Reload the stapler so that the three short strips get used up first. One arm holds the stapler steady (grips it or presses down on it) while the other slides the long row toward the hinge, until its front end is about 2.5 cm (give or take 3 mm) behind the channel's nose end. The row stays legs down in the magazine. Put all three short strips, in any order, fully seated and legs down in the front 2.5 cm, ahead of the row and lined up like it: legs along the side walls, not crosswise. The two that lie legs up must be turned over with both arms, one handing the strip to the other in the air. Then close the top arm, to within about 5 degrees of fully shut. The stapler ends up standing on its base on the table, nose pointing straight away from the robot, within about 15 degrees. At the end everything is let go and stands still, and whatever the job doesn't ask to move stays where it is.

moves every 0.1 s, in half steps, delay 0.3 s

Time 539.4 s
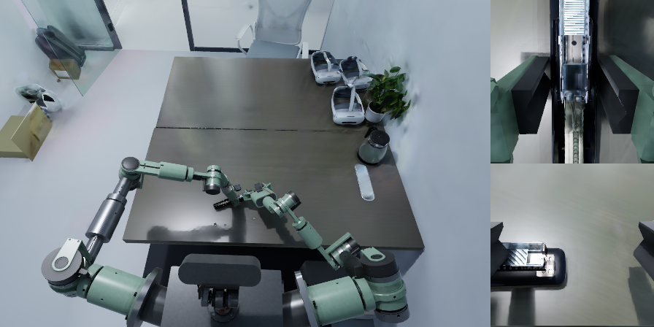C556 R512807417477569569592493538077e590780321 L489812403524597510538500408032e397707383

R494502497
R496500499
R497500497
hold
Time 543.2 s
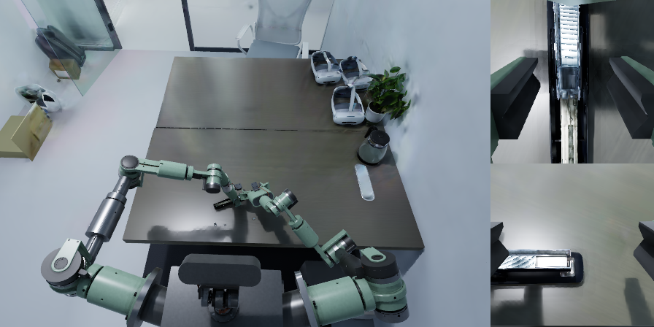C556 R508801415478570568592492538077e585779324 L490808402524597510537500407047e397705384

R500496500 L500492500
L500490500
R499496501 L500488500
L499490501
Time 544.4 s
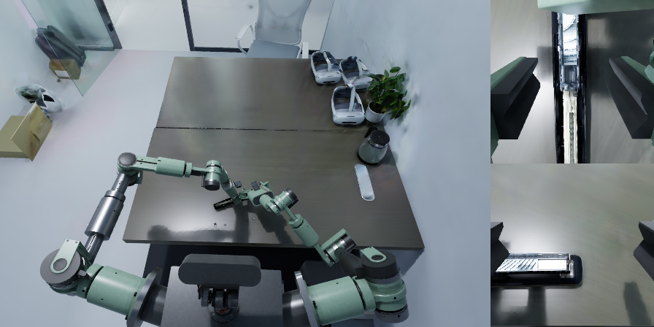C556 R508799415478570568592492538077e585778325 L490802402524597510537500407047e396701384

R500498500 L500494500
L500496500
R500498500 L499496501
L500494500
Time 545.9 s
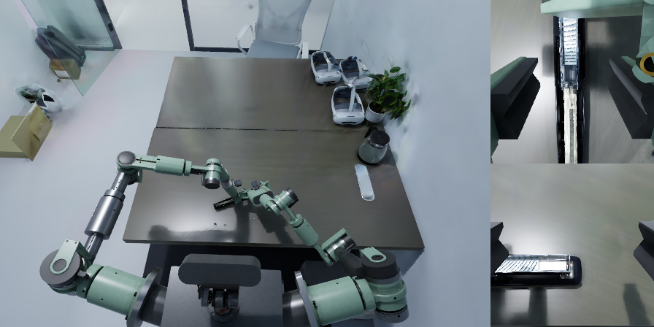C556 R508798415478570568592492538077e584778325 L490800401523597509536500407047e396700385

L471502457499514510500e506492500
L495500493
hold
hold
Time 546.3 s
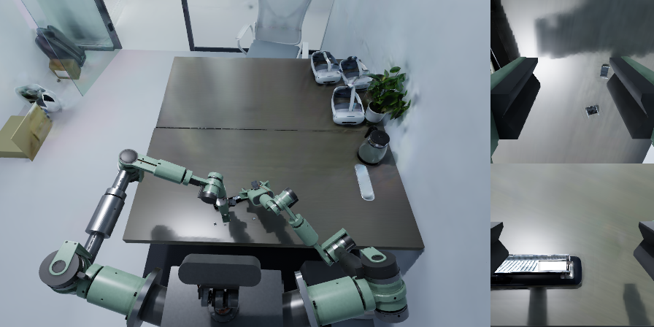C556 R508798415478570568592492538077e584778325 L478802378506600501514500401047e399697384

hold
L492516485499504504500e510508498
L476544453498514511500e521522495
L472548447496516513500e521526495
L486526474497508506500e511514497
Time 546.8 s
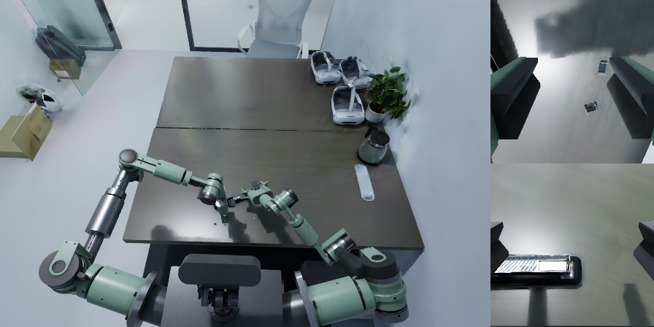C556 R508798415478570568592492538077e584778325 L477803378505600502513501401047e400697384

L498506493
hold
hold
hold
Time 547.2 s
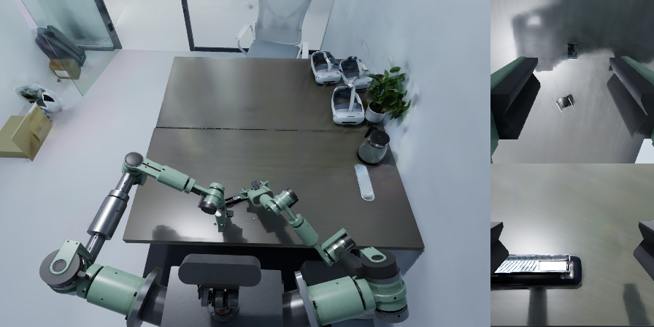C556 R508798415478570568592492538077e584778325 L473809370500600499505499400047e402700384

R501500499499498499500e500498503
R503506494497492494500e500498506
R504512490494486489500e500496506
R506516484491478483500e500494508
R506516481489472482500e503494511
R506518476489468482500e506494511
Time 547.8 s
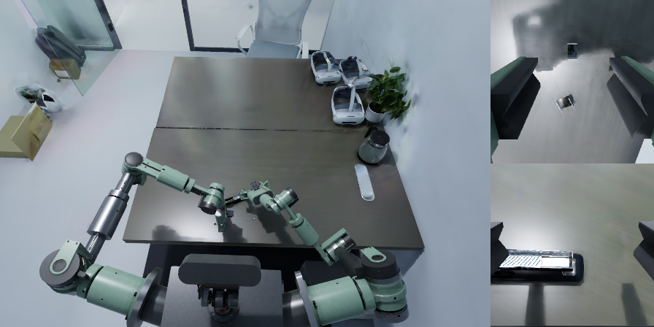C556 R508798414477572566590490543077e584778326 L473809370500600499505499400047e402700384

R506516473489464482500e506494511
R506512470488462483500e505494513
R504508469490460485500e505492513
R504506469492458488500e506494511
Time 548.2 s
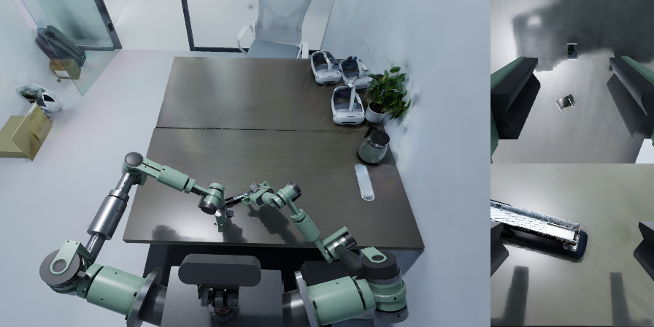C556 R509802409473580554575482563077e585777328 L473809370500600499505499400047e402700384

R503502467493460490500e507494510
R503498470493464493500e505494510
R500496476496470496500e503494508
R502496483497478497500e505496507
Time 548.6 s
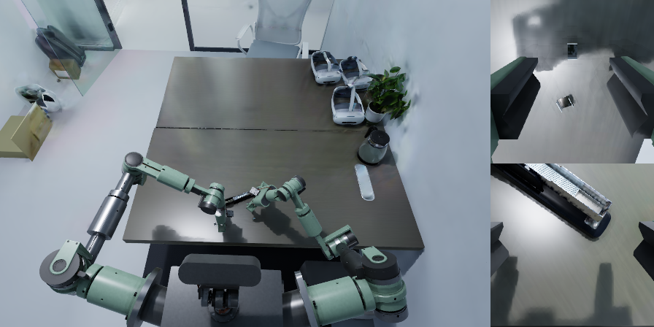C556 R510804402468586539550480584077e586775330 L473809370500600499505499400047e402700384

R501498490499486499500e502496504
Re500498503
hold
hold
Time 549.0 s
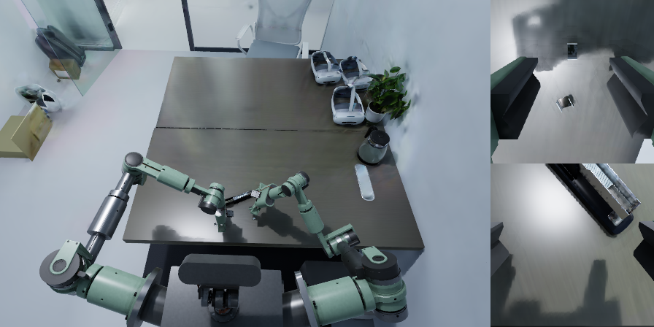C556 R510803398464588530531481593077e586774332 L473809370500600499505499400047e402700384

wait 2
R500502497500496497500e497498503
R501508490497488492500e492494509
R501514482497476486500e484490515
R502516474495466482500e480486519
R502518469492458479500e474482525
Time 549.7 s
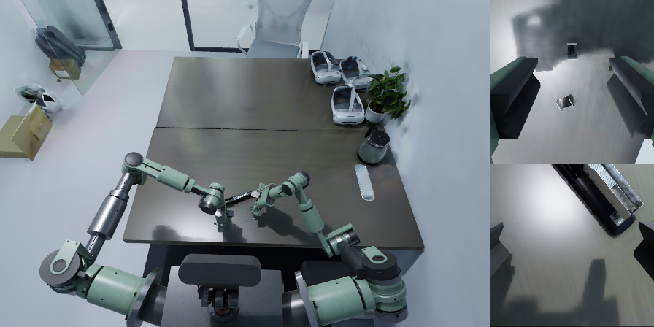C556 R511804397465589528527481594077e586774333 L473809370500600499505499400047e402700384

R503516465491452478500e470478527
R507510460489450476500e470478527
R510506460489450479500e470476527
R509502464488454483500e474480522
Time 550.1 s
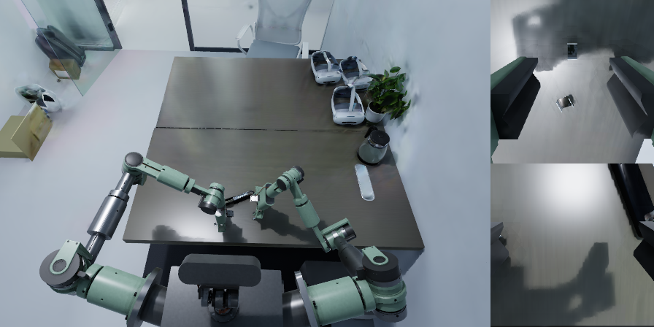C556 R512808391472595515496484599077e582771337 L473809370500600499505499400047e402700384

R510500468488462486500e477480519
R508496477493470490500e482486513
R505498486495482493500e488492508
R500498494497494497500e494496503
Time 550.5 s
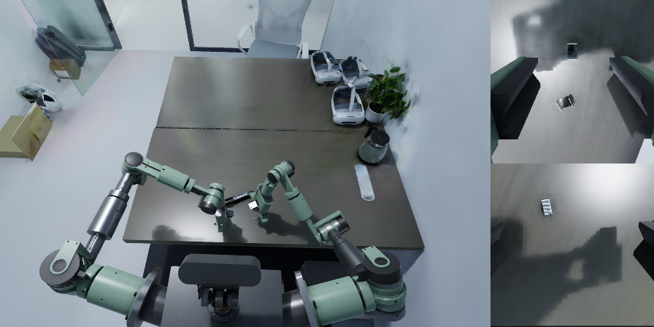C556 R514809383484599498459495591077e576766342 L473809370500600499505499400047e402700384

hold
hold
hold
hold
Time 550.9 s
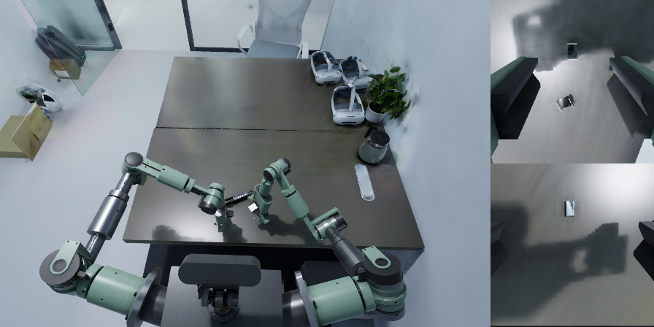C556 R515809381489599493449500586077e574764344 L473809370500600499505499400047e402700384

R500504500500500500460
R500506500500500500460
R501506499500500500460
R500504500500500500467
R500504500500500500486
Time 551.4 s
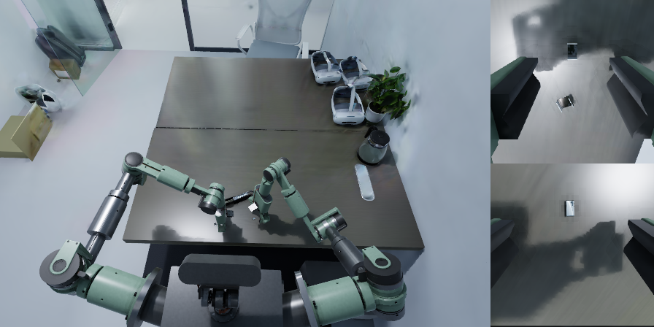C556 R515809381489599493449500586058e574764344 L473809370500600499505499400047e402700384

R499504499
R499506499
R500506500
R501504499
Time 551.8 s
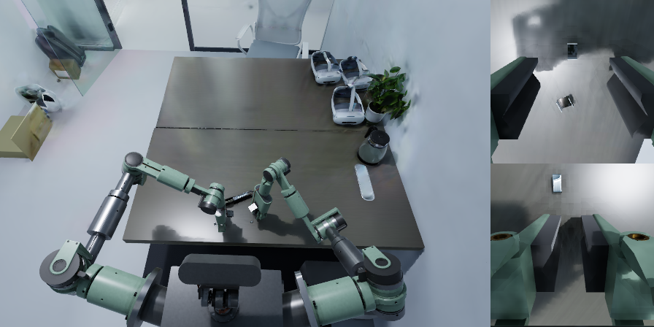C556 R515809381489599493449500586013e574765343 L473809370500600499505499400047e402700384

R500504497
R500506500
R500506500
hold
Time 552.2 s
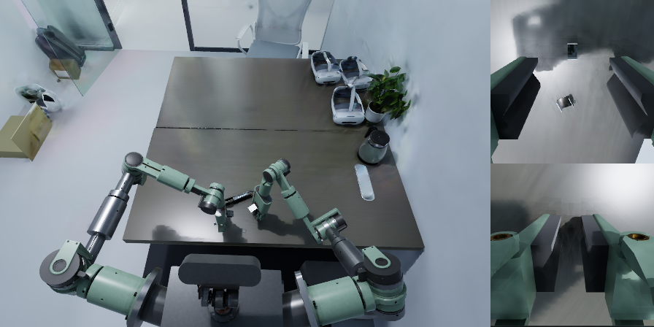C556 R515810380489599493449500586013e574765343 L473809370500600499505499400047e402700384

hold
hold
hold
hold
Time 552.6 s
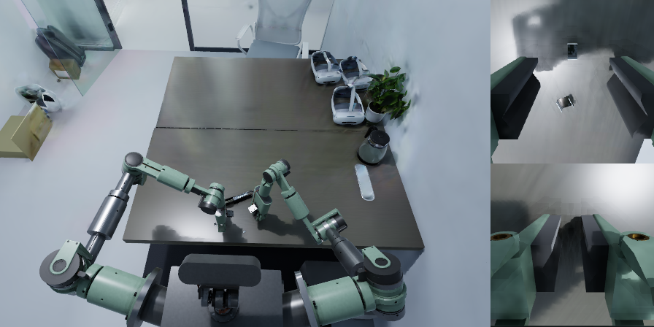C556 R515811381489599493449500586013e574765342 L473809370500600499505499400047e402700384

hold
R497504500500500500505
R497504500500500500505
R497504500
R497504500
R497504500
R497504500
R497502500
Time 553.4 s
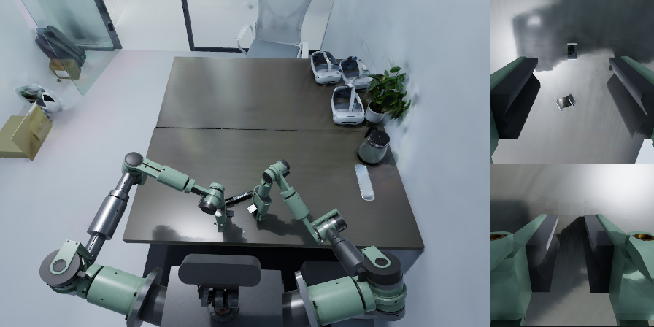C556 R514812381489599493449500586017e574765342 L473809370500600499505499400047e402700384

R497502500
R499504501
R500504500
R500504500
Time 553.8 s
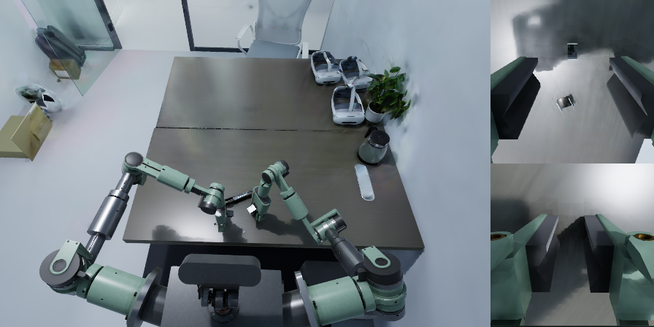C556 R513813381489599493449500586017e573766342 L473809370500600499505499400047e402700384

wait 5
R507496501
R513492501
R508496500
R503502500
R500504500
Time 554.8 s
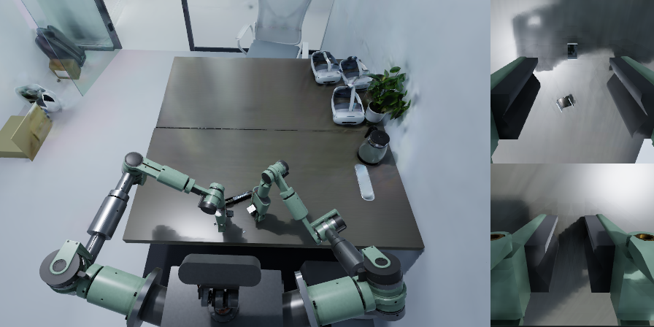C556 R514813381489599494448500586017e573766342 L473809370500600499505499400047e402700384

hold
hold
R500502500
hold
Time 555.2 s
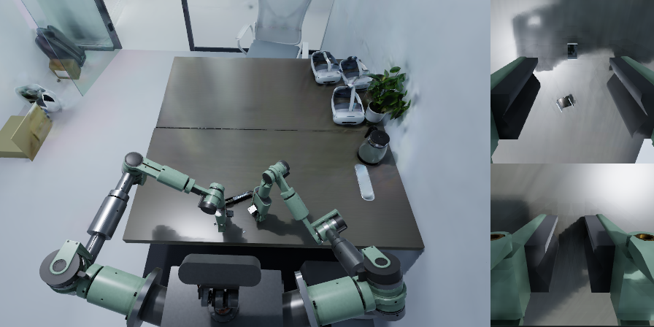C556 R514813380489599493448500586017e574766342 L473809370500600499505499400047e402700384

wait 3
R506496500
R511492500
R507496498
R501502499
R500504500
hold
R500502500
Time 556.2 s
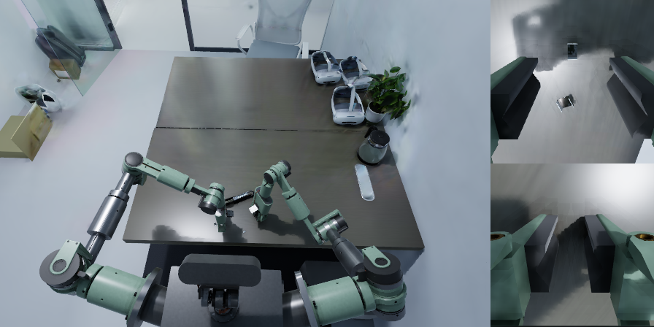C556 R516813380489599493448500586017e575766342 L473809370500600499505499400047e400700384

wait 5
L479494502e480498504
L439486504e440498509
L434484504e432498508
L468492503e466500504
L494498503
hold
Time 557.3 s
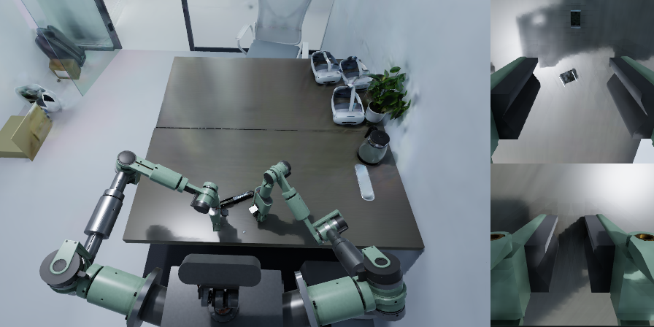C556 R516813381489599493448500586017e575766342 L466807371500600500505500400047e395699385

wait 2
R482494481e493502496
R442482436e476502494
R418472403e463500490
R437476418e470500491
